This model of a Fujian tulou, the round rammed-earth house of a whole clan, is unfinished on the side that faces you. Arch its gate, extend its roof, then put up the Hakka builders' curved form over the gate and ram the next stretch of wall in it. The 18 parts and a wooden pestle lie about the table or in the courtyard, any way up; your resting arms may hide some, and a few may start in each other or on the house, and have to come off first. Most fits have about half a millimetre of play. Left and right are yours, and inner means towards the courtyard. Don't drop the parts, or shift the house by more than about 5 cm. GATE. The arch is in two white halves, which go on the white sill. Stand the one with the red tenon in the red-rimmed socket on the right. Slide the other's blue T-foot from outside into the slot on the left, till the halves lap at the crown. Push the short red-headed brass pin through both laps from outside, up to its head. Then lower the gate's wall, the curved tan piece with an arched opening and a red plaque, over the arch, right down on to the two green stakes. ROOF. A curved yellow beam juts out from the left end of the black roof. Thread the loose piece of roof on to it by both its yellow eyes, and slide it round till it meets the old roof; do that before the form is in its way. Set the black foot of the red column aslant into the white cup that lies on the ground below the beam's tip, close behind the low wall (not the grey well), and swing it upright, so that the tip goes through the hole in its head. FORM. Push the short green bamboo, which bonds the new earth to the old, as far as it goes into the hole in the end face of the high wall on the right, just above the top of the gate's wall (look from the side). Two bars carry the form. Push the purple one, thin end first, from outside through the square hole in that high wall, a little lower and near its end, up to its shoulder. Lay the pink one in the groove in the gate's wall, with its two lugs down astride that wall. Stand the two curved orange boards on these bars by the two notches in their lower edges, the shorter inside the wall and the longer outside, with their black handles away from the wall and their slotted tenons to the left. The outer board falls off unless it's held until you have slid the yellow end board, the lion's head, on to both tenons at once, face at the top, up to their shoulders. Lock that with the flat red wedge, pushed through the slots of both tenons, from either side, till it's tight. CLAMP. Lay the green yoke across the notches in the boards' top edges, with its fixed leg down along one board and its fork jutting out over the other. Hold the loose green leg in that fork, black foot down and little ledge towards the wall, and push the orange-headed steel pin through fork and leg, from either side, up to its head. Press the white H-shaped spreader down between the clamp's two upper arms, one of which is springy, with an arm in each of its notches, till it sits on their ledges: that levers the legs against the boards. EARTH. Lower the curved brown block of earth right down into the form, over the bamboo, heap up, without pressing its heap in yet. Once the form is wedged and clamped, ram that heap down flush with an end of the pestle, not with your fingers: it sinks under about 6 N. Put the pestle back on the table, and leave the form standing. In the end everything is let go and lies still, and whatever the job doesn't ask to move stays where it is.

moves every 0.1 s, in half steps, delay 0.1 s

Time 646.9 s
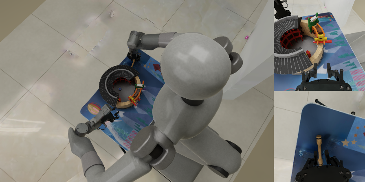C573 R494848415500600499595499467020e562746391 L470819320561558555567500426025e464738228

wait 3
R500516500
R498528498
R500530498
R500522500e484514474
R500518500e488516474
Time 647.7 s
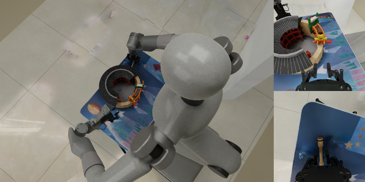C573 R494852415500600500595500468020e560747389 L470819320561557555567500426025e464738228

R500520490
R503518495
R504516499
R500514500
